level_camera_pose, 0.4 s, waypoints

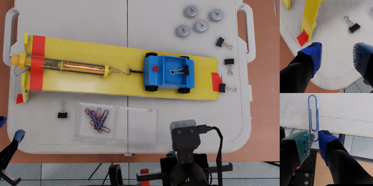R 61 602 -31, -5 94 35, 99 1 12, 9. L -252 544 20, 42 68 61, 82 0 -57, 37. Camera 638, -2 99 16, 100 2 0
R515651242495594535599501512009 L437636255542568561582500443037

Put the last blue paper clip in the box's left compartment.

R516641243492594532597500523006
